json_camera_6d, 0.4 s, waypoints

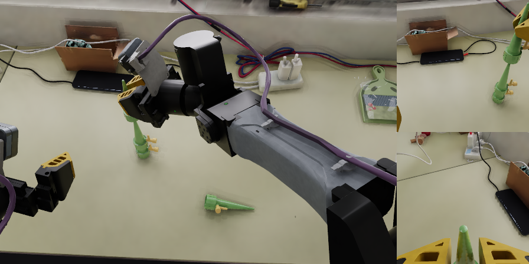R -126 -68 612, -85 -12 51, 41 -76 51, 16. L -251 30 528, 25 -60 76, 97 21 -14, 93. Camera 699, 0 -54 -84
{"right": {"position": [-0.126, -0.068, 0.612], "rotation": [-0.325, -0.641, -0.695, 0.407, -0.758, 0.509], "gripper": 0.016}, "left": {"position": [-0.251, 0.030, 0.528], "rotation": [0.074, -0.767, -0.637, 0.966, 0.213, -0.144], "gripper": 0.093}}

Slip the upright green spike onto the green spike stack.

{"right": {"position": [-0.125, -0.064, 0.623], "rotation": [-0.321, -0.636, -0.702, 0.409, -0.761, 0.503], "gripper": 0.001}, "left": {"position": [-0.251, 0.030, 0.528], "rotation": [0.074, -0.767, -0.637, 0.967, 0.213, -0.143], "gripper": 0.093}}
